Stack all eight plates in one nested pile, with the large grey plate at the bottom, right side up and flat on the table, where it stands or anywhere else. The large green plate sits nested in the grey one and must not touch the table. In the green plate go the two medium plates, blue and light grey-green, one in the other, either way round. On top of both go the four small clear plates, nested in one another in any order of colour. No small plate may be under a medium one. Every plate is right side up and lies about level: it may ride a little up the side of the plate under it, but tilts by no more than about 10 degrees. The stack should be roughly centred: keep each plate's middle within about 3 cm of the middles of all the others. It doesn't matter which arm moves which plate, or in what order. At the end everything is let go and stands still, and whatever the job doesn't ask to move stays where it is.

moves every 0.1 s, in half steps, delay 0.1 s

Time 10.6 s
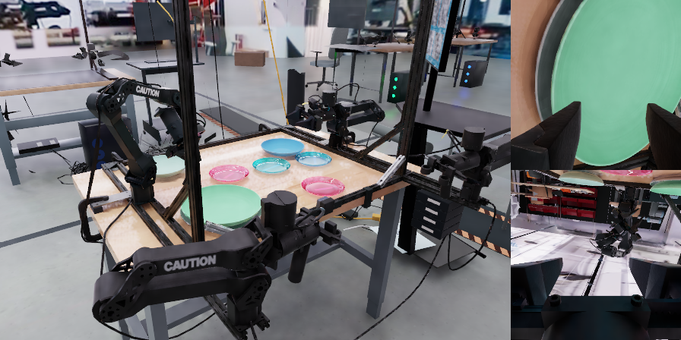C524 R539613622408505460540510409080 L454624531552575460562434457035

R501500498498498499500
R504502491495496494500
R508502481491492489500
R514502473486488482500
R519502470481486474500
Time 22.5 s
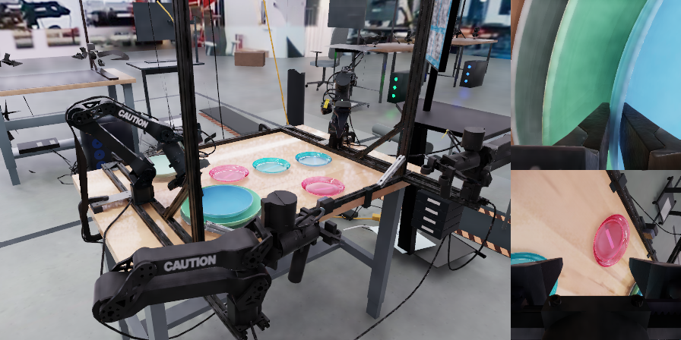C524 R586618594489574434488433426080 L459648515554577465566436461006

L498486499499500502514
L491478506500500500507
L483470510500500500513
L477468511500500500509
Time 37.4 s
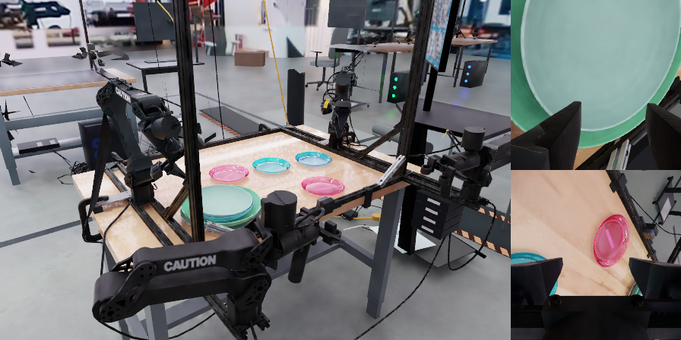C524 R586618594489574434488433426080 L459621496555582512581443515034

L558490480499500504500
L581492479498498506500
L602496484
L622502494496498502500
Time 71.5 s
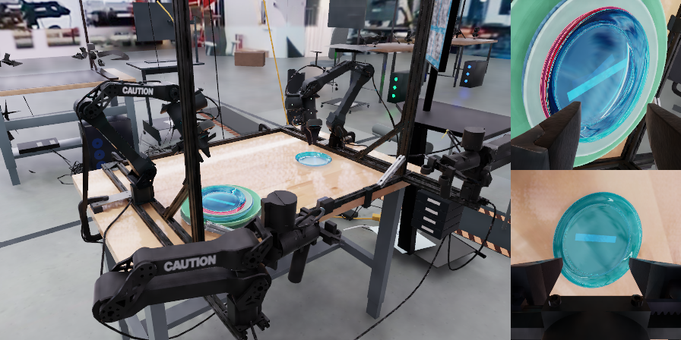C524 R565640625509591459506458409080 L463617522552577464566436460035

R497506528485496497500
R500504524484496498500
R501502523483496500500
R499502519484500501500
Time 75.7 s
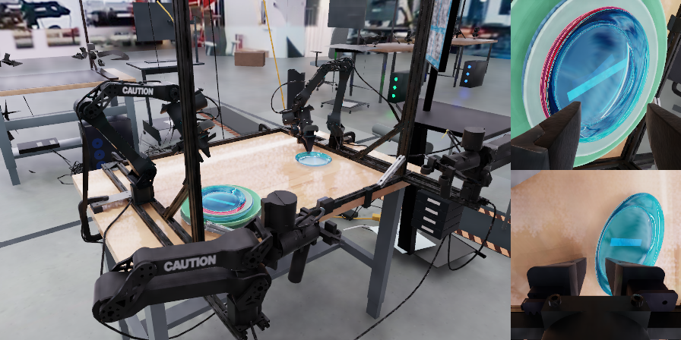C524 R564653633509579439509438422022 L463617522552577464566436460035

R500500500
R500500500
hold
hold
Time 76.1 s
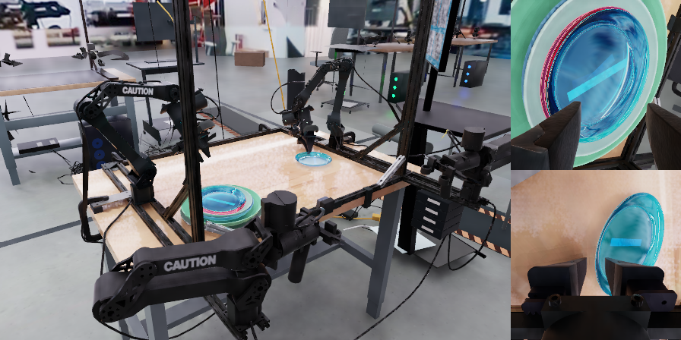C524 R564653633510578438508438422021 L463617522552577464566436460035

R500498500
R502494501
R503496482
R505498462
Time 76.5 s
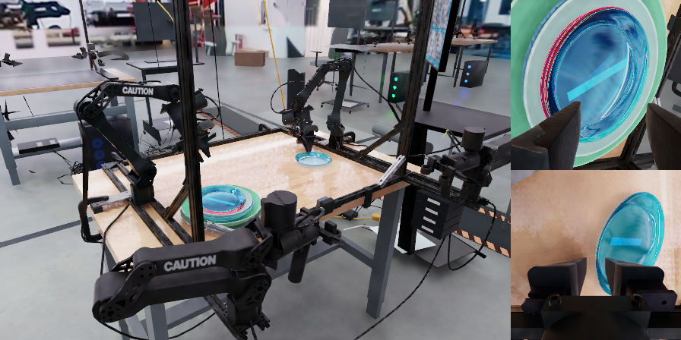C524 R564653633510579439509438422021 L463617522552577464566436460035

R507500470500500500486
R501500491500502500486
R499504504500500500483
R500506507500500500492
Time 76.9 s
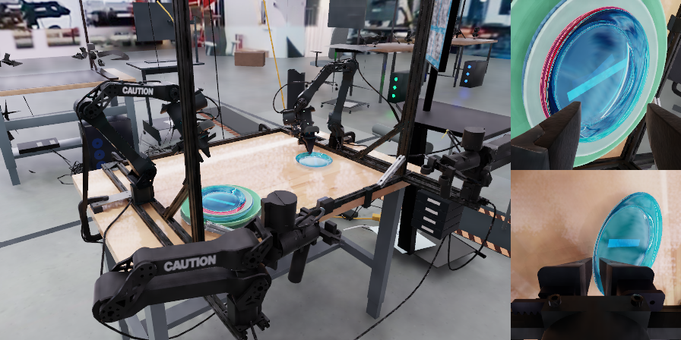C524 R564653629509579439508438422006 L463617522552577464566436460035

R499492504493500500500
R500478500488500499500
R500450500484500498500
R500426500481500499496
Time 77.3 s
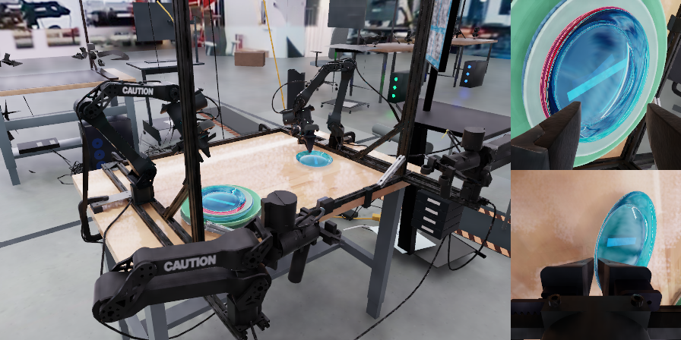C524 R564650630510575435508434425004 L463617522552577464566436460035

R471412496487498501497
R443412491493498500497
R456446493
R484484498
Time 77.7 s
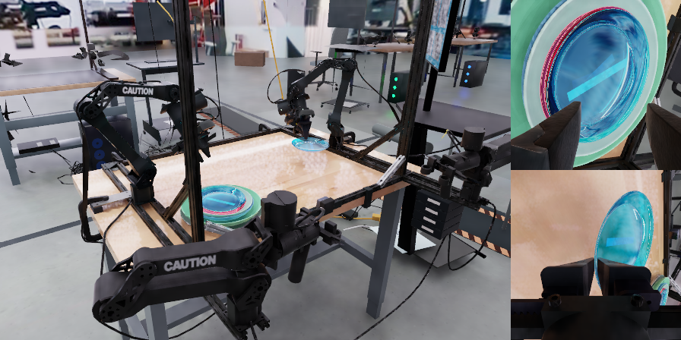C524 R557635629510570429508428431003 L463617522552577464566436460035

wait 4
R497500498
R482502494504500498497
R464504489508502499497
R445508480510502500497
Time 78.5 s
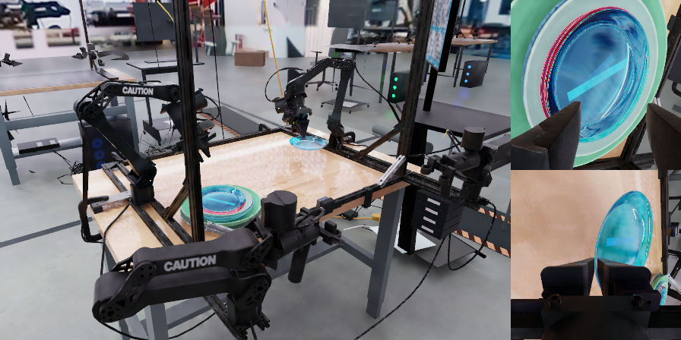C524 R555634628511571430507429430003 L463617522552577464566436460035

R429510469510504500497
R419510455510504500497
R412508437509506501497
R411508419506506502497
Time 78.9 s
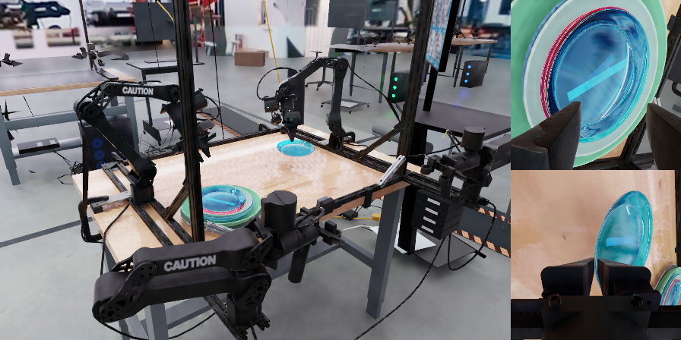C524 R541636621510576435505435424003 L463617522552577464566436460035

R417506403503506502497
R424504389500508503497
R437502381497508500497
R451500379496506499497
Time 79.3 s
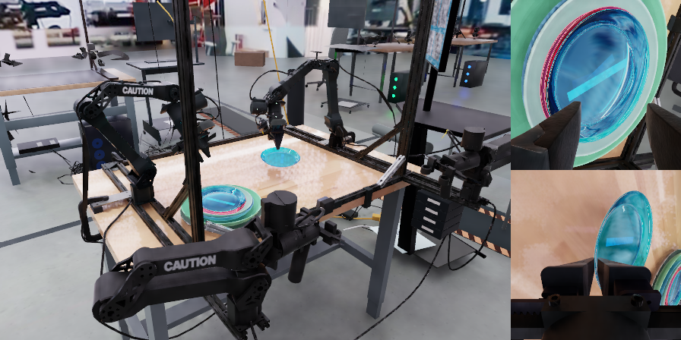C524 R525639601506578437503437422003 L463617522552577464566436460035

R463500387494504498497
R475500401494504498497
R485498425494504498497
R493498455
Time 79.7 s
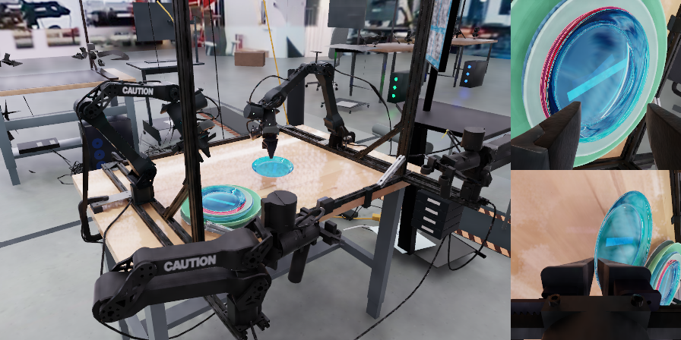C524 R518640580505576435500435424003 L463617522552577464566436460035

R497500483
R498500496
hold
hold
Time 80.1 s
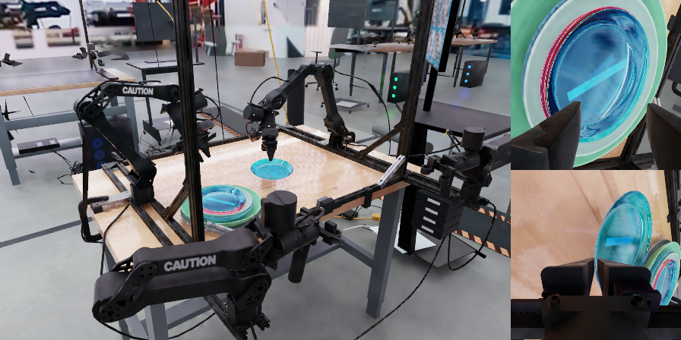C524 R518640576505575434499434425003 L463617522552577464566436460035

hold
R501526498
R500556500499502502497
R502572501
R500572500
R501538496500500500514
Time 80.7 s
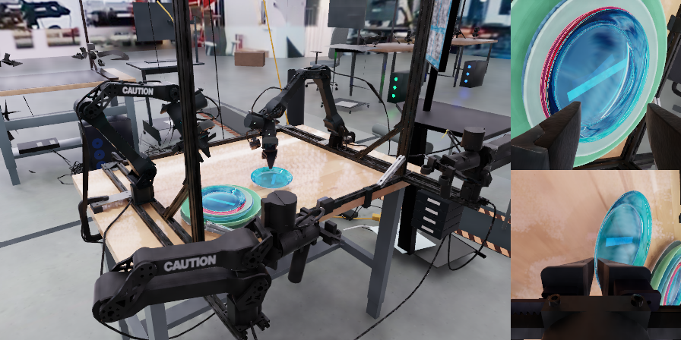C524 R518650576504575434499434425003 L463617522552577464566436460035

R500508493500500500510
R501486498500500500515
R499474504500500500508
R500468514500500500513
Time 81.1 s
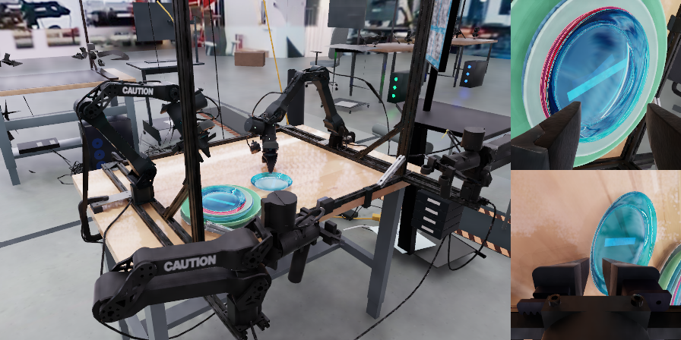C524 R518652576504575434499434425017 L463617522552577464566436460035

R500466520500500500509
R500442517499500502512
R498424516500500500508
R496412512500512500500
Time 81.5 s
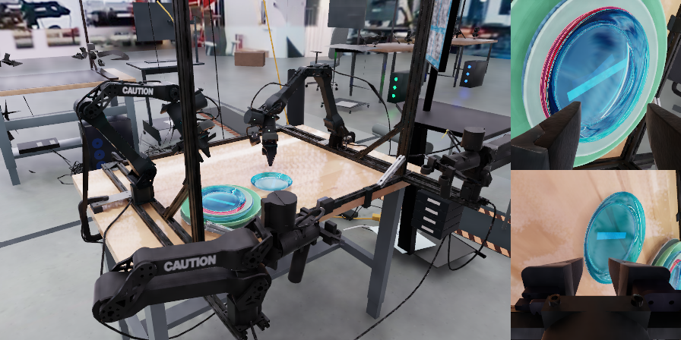C524 R518643579504575434498434425032 L463617522552577464566436460035

R496412509500526500500
R497446505500520500500
R499482502500508500500
hold
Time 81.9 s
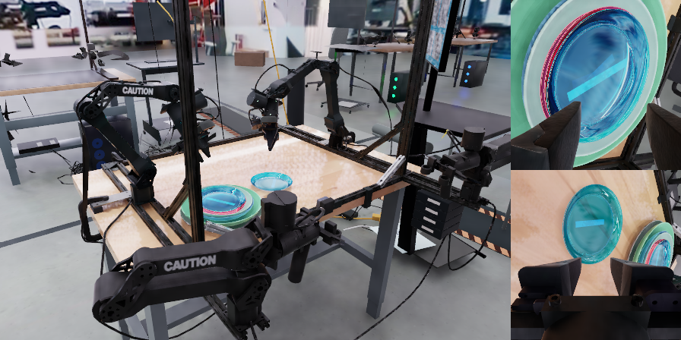C524 R517629580496575434490434425034 L463617522552577464566436460035

hold
hold
hold
R500500500500502500500
R498496503503510500500
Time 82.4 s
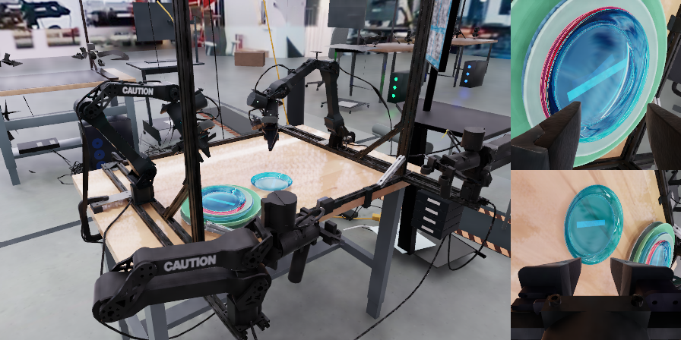C524 R517630580496575434490434425034 L463617522552577464566436460035

R497494508508522499500
R496492512510534497500
R491488516508544499500
R492484519507550500500
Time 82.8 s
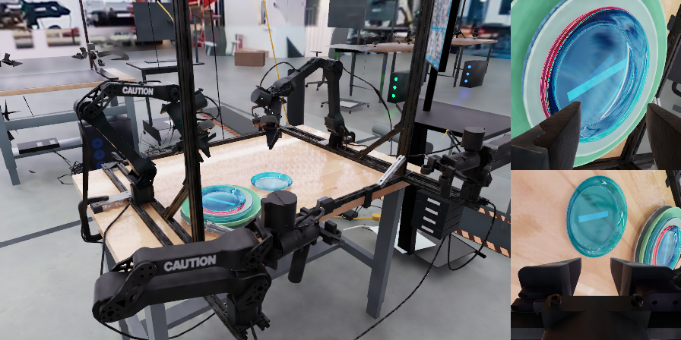C524 R517629581488579439480438424034 L463617522552577464566436460035

R491480523504556501500
R490476525499558502500
R490474525495556504500
R491472523493550507500
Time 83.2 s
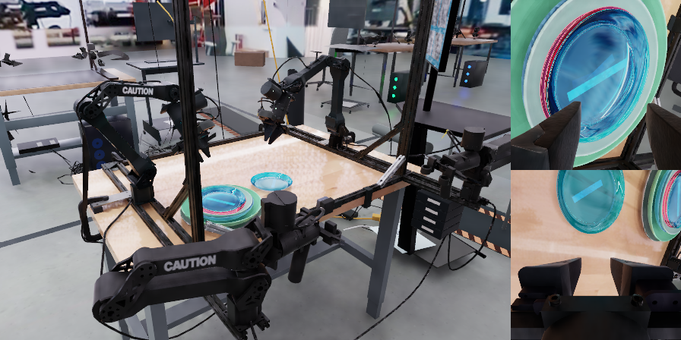C524 R514624586463580453451440436034 L463617522552577464566436460035

R493474520491544506500
R494480518492534504500
R497486510495520504500
R498496506497510500500
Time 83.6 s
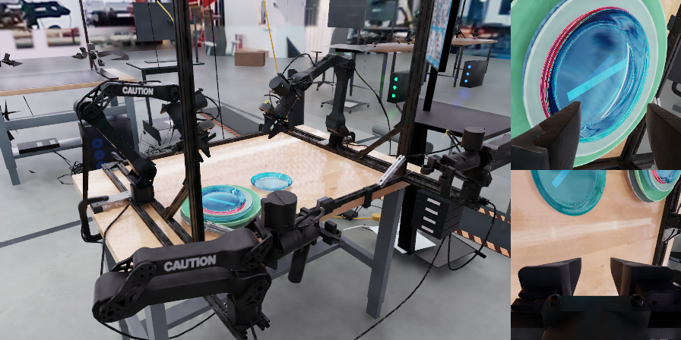C524 R513619589448576461439435454034 L463617522552577464566436460035

hold
hold
hold
hold
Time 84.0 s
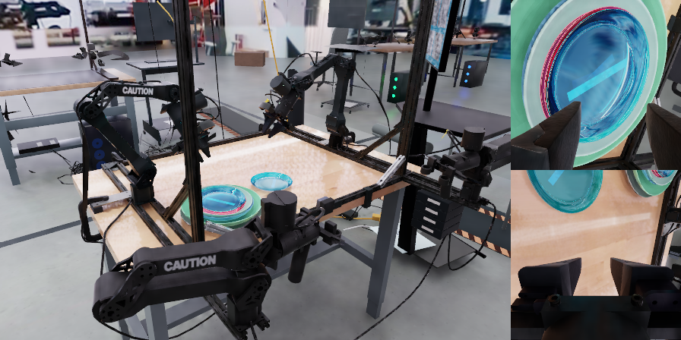C524 R513619590447576462438435456034 L463617522552577464566436460035

L504502505500498500500
L514508515500494503500
L528518530501488506500
L543528543503480507500
L555536554504474505500
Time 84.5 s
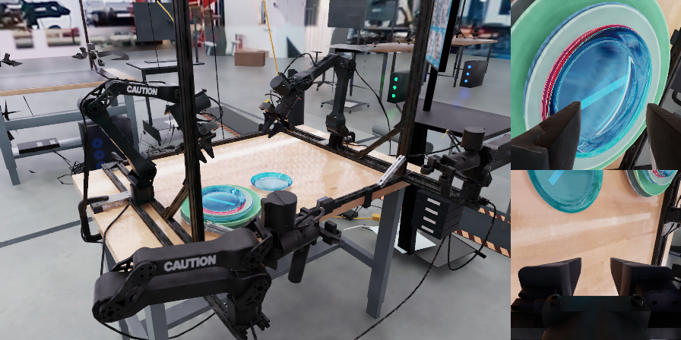C524 R513619590447576462438435456034 L467620526552579467570438464035

L563544560504470505500
L567550565504468505500
L569554564502466504500
L571554563502462501500
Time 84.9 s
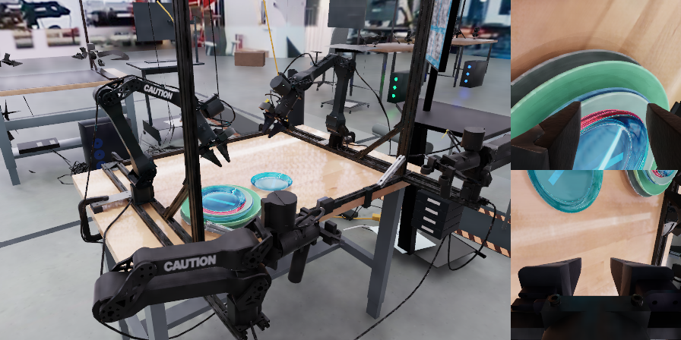C524 R513619590447576462438435456034 L479629538555581480578442477035

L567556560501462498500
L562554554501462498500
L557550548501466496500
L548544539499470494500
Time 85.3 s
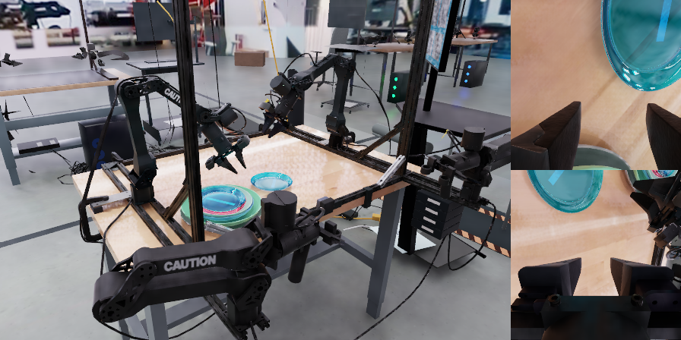C524 R513619590447576462438435456034 L492640550558581496581442497035

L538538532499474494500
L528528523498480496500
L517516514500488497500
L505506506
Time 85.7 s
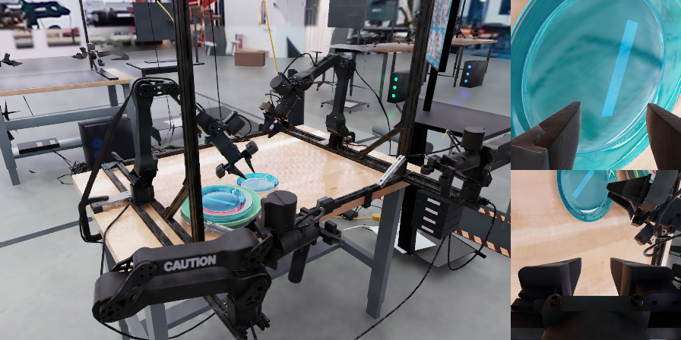C524 R513619590447576462438435456034 L499647555560580505579440511035

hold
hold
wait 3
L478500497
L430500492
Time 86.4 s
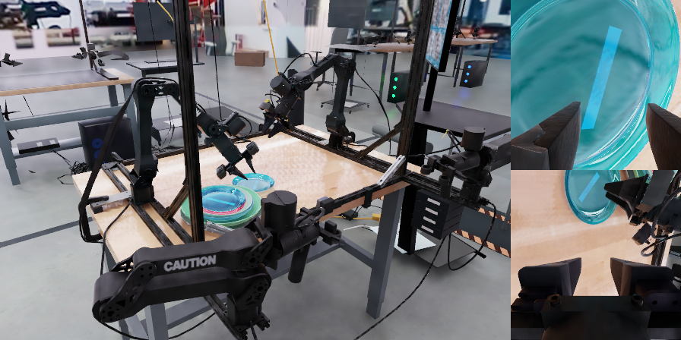C524 R513619590447576462438435456034 L499648556560579506579439512035

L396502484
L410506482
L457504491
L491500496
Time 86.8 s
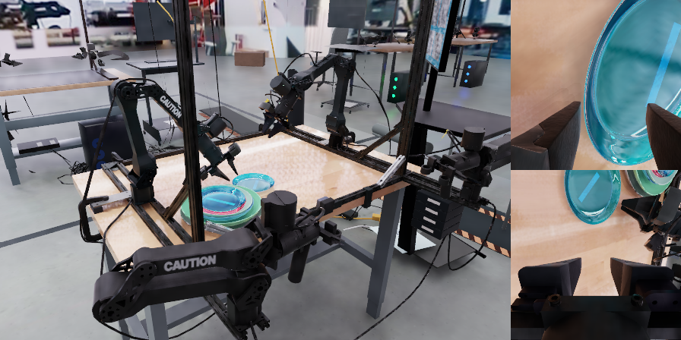C524 R513619590447576462438435456034 L483648553560580506579439512035

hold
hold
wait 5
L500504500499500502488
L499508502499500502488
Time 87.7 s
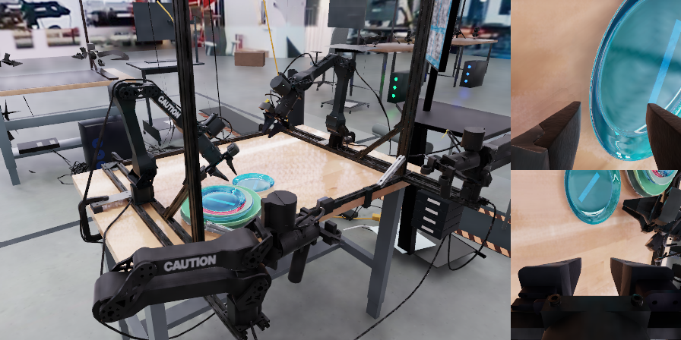C524 R513619590447576462438435456034 L482648553561579506578439512033

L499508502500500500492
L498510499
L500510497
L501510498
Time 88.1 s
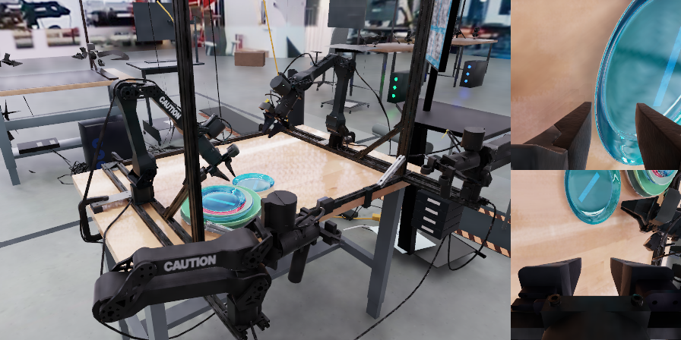C524 R513619590447576462438435456034 L482649553560579506579439512023

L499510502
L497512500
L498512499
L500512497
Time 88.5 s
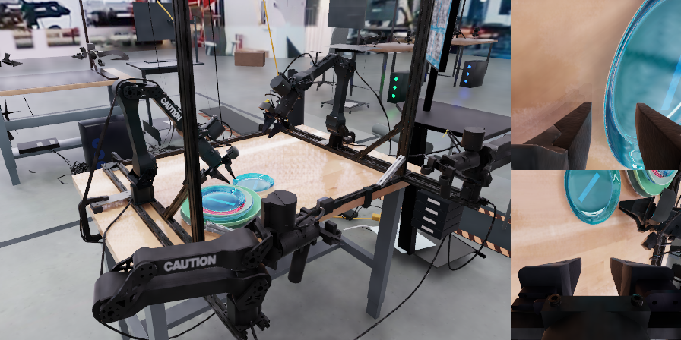C524 R513619590447576462438435456034 L482651553560579506579439512023

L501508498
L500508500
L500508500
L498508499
